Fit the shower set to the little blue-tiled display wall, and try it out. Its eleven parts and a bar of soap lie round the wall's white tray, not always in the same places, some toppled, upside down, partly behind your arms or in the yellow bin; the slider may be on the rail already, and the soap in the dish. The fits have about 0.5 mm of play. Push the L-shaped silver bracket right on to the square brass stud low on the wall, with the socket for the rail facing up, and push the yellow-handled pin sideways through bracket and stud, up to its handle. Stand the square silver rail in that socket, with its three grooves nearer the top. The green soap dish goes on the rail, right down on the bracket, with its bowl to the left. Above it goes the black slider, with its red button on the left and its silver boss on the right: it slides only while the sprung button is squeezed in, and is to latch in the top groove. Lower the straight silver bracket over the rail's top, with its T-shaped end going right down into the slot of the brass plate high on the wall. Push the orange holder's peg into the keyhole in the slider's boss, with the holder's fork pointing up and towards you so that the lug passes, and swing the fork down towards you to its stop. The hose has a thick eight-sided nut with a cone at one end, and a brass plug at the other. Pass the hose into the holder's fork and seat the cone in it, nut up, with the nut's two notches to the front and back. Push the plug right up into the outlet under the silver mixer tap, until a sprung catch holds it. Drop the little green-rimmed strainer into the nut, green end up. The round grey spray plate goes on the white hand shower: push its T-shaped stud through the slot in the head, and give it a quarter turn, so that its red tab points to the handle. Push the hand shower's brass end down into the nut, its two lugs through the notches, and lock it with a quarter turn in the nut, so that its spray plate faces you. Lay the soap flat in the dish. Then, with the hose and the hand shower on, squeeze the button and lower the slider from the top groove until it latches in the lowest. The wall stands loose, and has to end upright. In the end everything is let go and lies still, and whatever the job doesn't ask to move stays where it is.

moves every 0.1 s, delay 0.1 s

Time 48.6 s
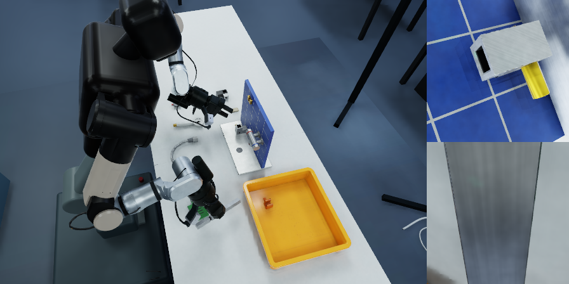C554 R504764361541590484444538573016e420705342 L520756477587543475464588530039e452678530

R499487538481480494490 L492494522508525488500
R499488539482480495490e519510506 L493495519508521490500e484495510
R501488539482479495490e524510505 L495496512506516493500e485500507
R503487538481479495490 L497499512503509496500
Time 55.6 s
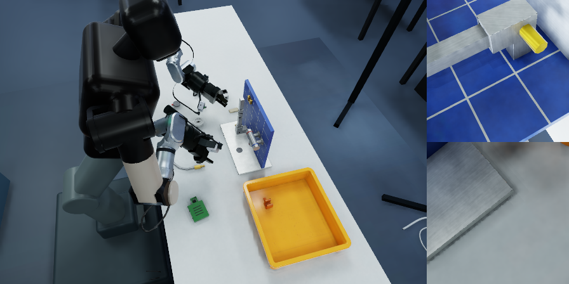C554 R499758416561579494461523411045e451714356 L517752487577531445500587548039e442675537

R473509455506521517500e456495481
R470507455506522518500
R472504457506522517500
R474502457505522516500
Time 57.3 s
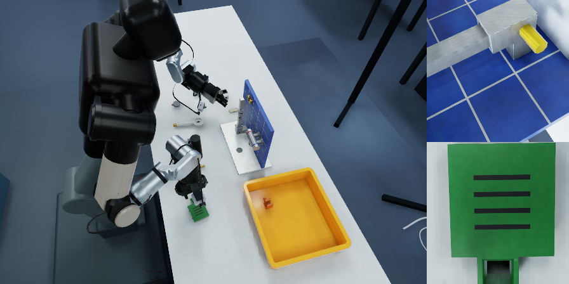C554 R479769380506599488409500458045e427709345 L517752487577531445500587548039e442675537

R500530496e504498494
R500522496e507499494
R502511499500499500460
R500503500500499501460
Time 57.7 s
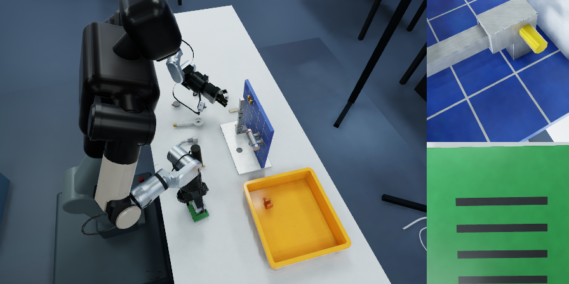C554 R479781378507599487409501458038e428708343 L517752487577531445500587548039e442675537

R501500501500499500471
R501500500500500500476
R500500500500500500476
R500500500500500500476
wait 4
R500490500 L499496497495499503500
R500480500 L497491494490497505500
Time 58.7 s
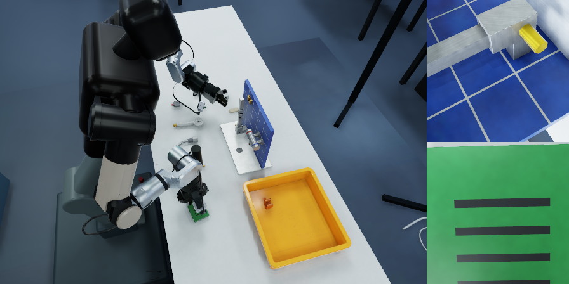C554 R479780379506599487409500458026e428708343 L517752486577531445499588547039e442674537

R503470505505500500490 L496484490484495508500
R505465510510501501490 L495480487479493511500
R510469518518503503490 L494475484474491513500
R513475526525504504490 L493472482470490515500
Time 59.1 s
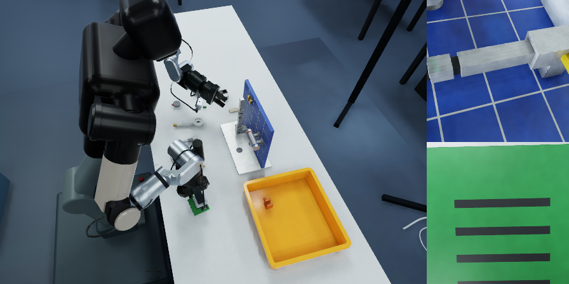C554 R480769382504600499409503459026e429708341 L515745482578527444482596521039e440671539

R516477528527504504490e509498491 L492472481469490516500
R516478528527504504490e510498490 L492473481469490516500
R517479526526505505490 L492475481468490516500
R515479526527505505490 L492476481468490516500
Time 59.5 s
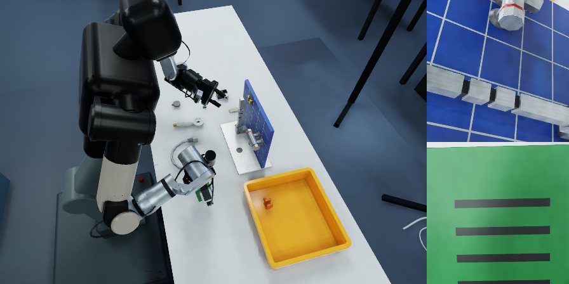C554 R486759394498592538406511467026e431707339 L511734474581521445458586472039e438668541

R516478527527504504490 L492479480468490517500
R515479527527504505490 L492481480467489517500
R516478528527505505490 L491483480467489517500e491511499
R516479527527505505490e508505507 L491485478467489517500e491514497
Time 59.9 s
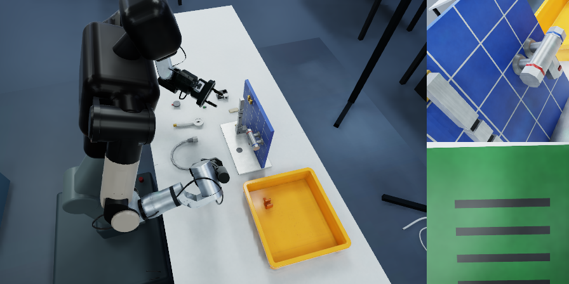C554 R492750406495569573404516479026e434709342 L508725466584517449448549430039e436669541

R515478528527504505490e510505507 L491488479466489518500
R514479527527504505490 L491489478465489518500
R515478528528505505490 L491492478466489517500
R516478528527505506490 L490494478466489518500
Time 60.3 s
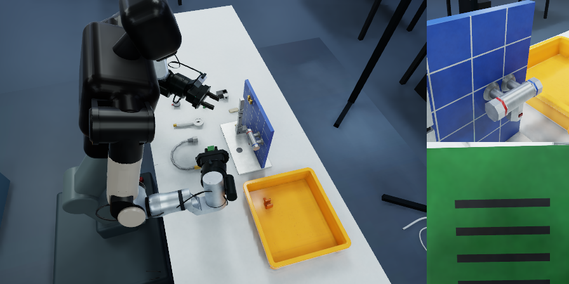C554 R498740418497533594402515491026e438712348 L504720457588516455456493411039e433675539

R516477528527504505490e516506515 L490496479466489518500
R514477528528504505490e518505514 L491497479466489517500
R513480526526503506490 L493499482471491515500
R513479527526503506490 L494499485477492512500
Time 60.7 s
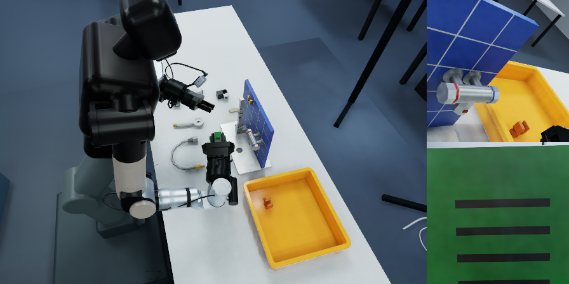C554 R505731429502493600400509503026e443715356 L500719448590519461479441422039e431685534

R512480523523503504490 L496499490484494508500
R510484519519503503490e518501517 L497499493489496506500
R508489513513502502490e515499506 L499500498495498503500
R504494509508500502490 Le495503499
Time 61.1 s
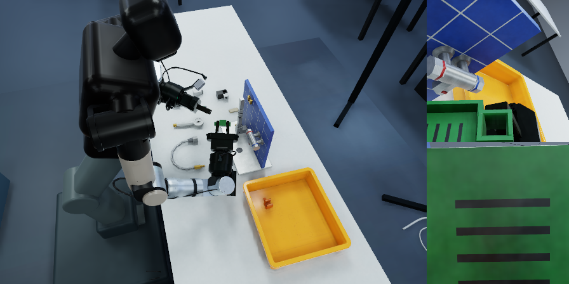C554 R510723438508462592400502509026e450716366 L498719444590522463492424436039e430690531

R502496504504500501490 Le495502499
R500498502
hold
hold
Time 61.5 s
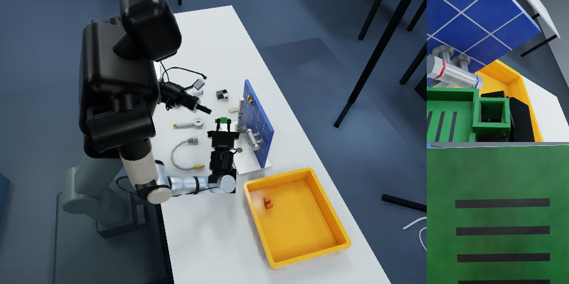C554 R510722440508458590400500509026e452716368 L498719444590522463493423437039e429691531

L509501498
L519502496
L528502494
L532504492501499499500
L527503492
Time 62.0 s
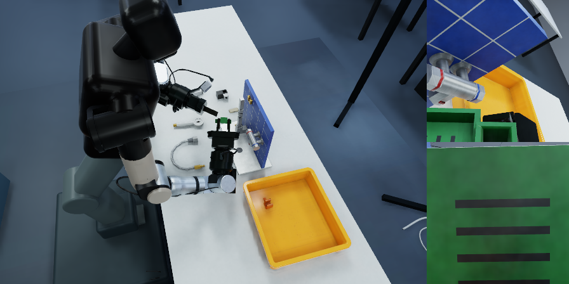C554 R510722440508458590400500509026e452716368 L506720442590522464493423436039e434692529

L519501493
L509501496500501500460
L503499499500501500460
L501500500500500500475
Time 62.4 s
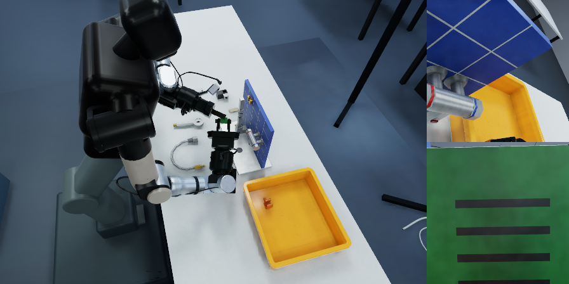C554 R511722440508458590400500509026e452716368 L512721440591522464493424436025e439693526

L501500501500499500476
L501500501500499500476
hold
hold
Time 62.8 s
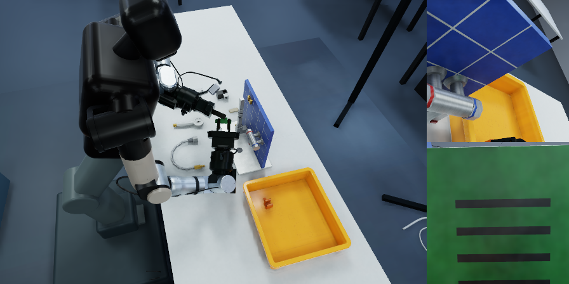C554 R511722440508458590400500509026e452716367 L513721440591522464493424436025e439693525

hold
hold
R500500500500500500514
R500500500500500500512
R500500500500500500509
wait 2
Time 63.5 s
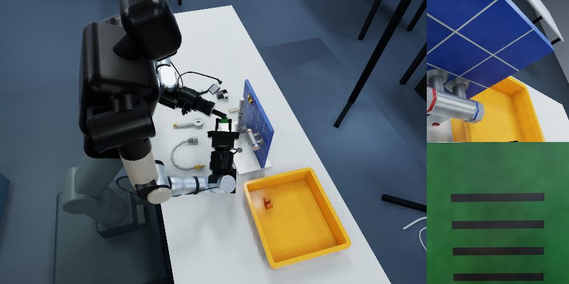C554 R510722440508458590400500509036e452716367 L513721440591522465493424436025e439694525

hold
R499504492
R499508484
R501514471
R503516463498502500500e509496474
R522503475491506499500e503495469 L500499508502500500490
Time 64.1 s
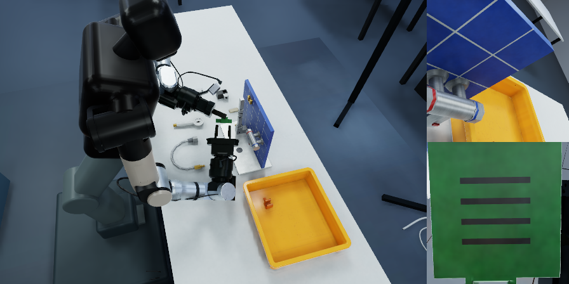C554 R510725431508457590400501510036e453716364 L513721440591522465493424436025e439693526

R537491489485509498500 L500497516505499500490
R531483499486509500500 L502495528509497501490
R521486503486509506500 L503492536511495501490
R507492505489506507500 L504490545514494500490
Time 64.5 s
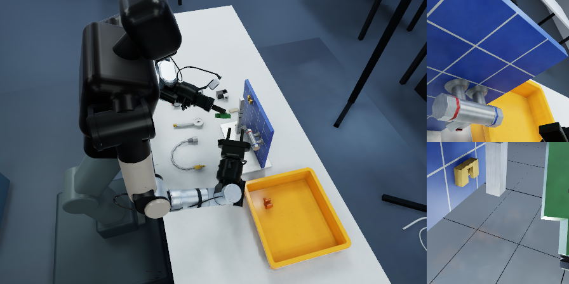C554 R523722427521475595402501522036e452714353 L513720448591527469496430429025e438688530

R499497504492503506500e491494480 L505489550515494501490
R498501501496501504500e497495485 L510487547519492501490
L515484541523491501490e509484505
L521481523524491502490
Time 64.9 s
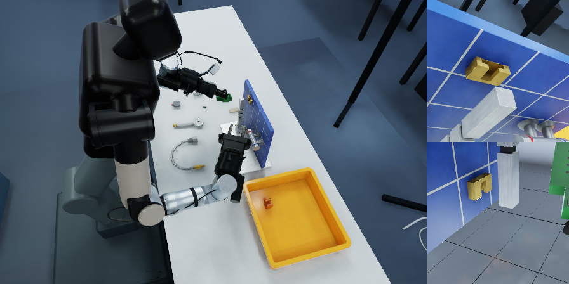C554 R524720428526486596403496526036e448712347 L516717468593535487506452413025e440678536

L526480511525489502490
L529480489521491501490
L530483477519492501490
L525490475515495500490
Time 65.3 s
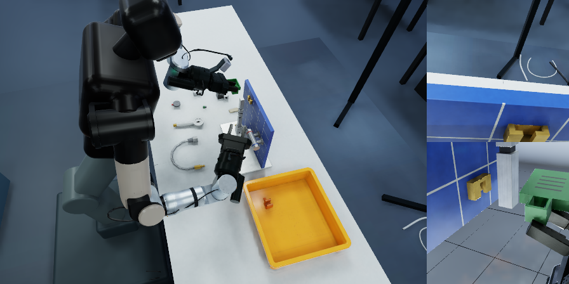C554 R523720428526486596403496526036e448712347 L526710470591538514520486403025e454681526

L520497479512496500490
L510507490507497501490e507516477
L504512495e493517491
L500511502
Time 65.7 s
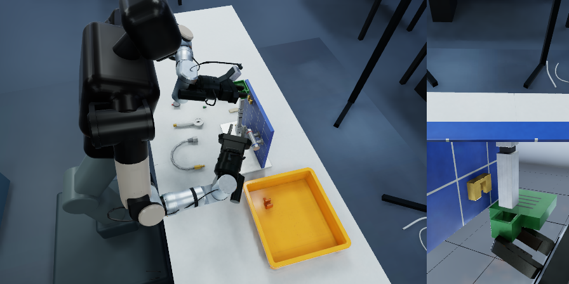C554 R523720428526486596403496526036e448712347 L532710463590536523525501403025e465687512

L500503501
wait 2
L499499500
L498500500
L498501501
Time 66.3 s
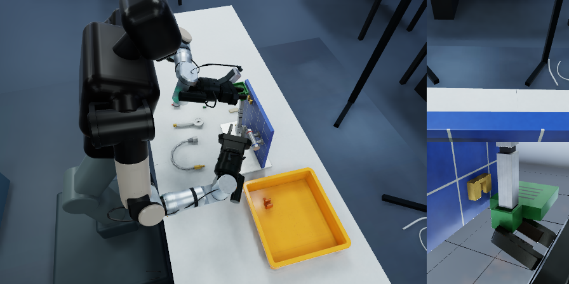C554 R523720428526486596403496526036e448712347 L532712463590536523525500403025e463689512

L498501501500500499490e492508500
L499502501e491510499
L499504500
L500502500
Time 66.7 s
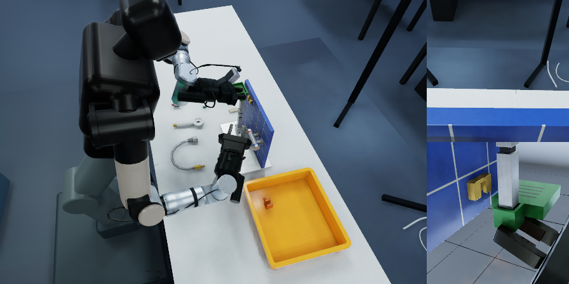C554 R523720428526486596403496526036e448712347 L532713463591535523525500403025e461691512

L500502500
L500503500e493508498
L500503500e491510498
L499503501
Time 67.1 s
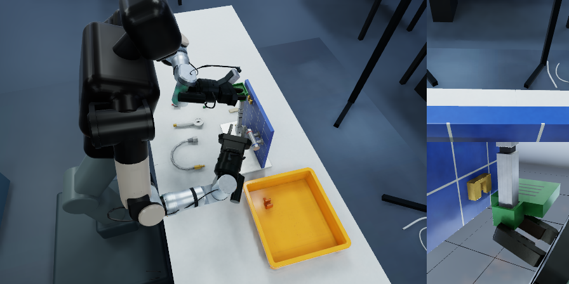C554 R523720428526486596403496526036e448712347 L532713463591535523525500403025e459693511

hold
hold
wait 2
L501508500
L501517500
